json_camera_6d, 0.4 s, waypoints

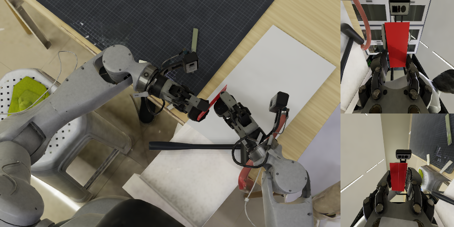R 131 -40 1016, -58 -80 18, 0 21 98, 42. L 84 -10 1010, 87 46 -17, -4 -27 -96, 46. Camera 1218, 0 -21 -98
{"right": {"position": [0.131, -0.040, 1.016], "rotation": [0.816, -0.566, 0.122, 0.003, 0.214, 0.977], "gripper": 0.042}, "left": {"position": [0.084, -0.010, 1.010], "rotation": [0.490, -0.846, 0.211, -0.043, -0.265, -0.963], "gripper": 0.046}}

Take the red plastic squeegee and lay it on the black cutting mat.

{"right": {"position": [0.131, -0.039, 1.017], "rotation": [0.816, -0.565, 0.123, 0.001, 0.214, 0.977], "gripper": 0.070}, "left": {"position": [0.084, -0.010, 1.008], "rotation": [0.491, -0.846, 0.207, -0.046, -0.262, -0.964], "gripper": 0.000}}
